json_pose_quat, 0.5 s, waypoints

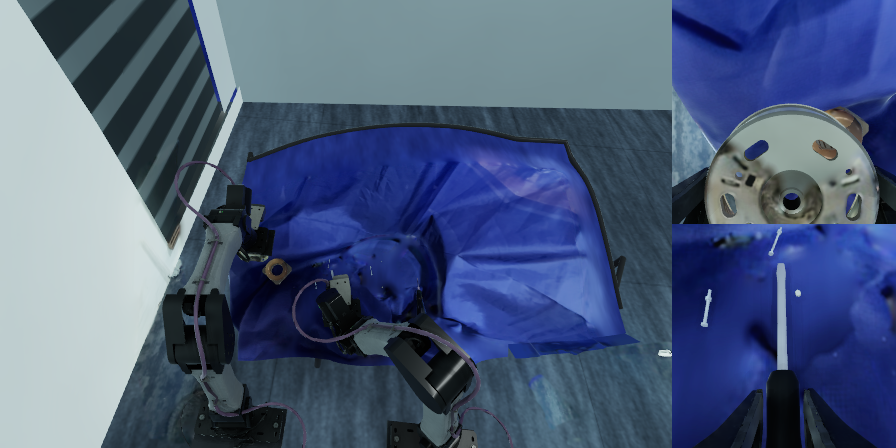R 328 26 33, 70 17 -70, 25 -97 2, 20. L 409 266 162, 35 0 -94, -1 -100 0, 77. Camera -80 13 1011, 57 4 -82, 10 -100 2
{"right": {"position": [0.328, 0.026, 0.033], "rotation": [0.040, -0.914, -0.121, -0.386], "gripper": 0.020}, "left": {"position": [0.409, 0.266, 0.162], "rotation": [0.001, -0.984, 0.004, -0.177], "gripper": 0.077}}

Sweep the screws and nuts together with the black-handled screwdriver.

{"right": {"position": [0.359, 0.057, 0.054], "rotation": [0.048, -0.924, -0.124, -0.358], "gripper": 0.000}, "left": {"gripper": 0.036}}
